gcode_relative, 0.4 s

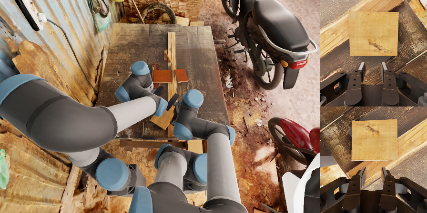R 281 -97 92, 14 17 -98, 78 -62 0, 30. L 377 22 78, -13 -16 -98, -78 62 0, 30. Camera -100 9 947, 47 -3 -88, -5 -100 1

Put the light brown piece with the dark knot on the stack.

T1 G91 G1 X1.9 Y1.3 Z-33.7 A0.0 B0.0 C0.0 S30.0
T2 G91 G1 X-1.5 Y-1.4 Z-32.8
